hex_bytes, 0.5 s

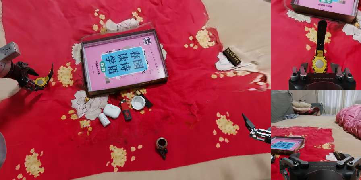R 367 833 282, -39 29 87, 92 1 40, 103. L -358 990 433, 31 94 14, 43 -1 -90, 62. Camera 1030, 0 93 37, 100 0 0

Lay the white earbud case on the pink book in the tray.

8008008008008008000008138027947F77FE801569
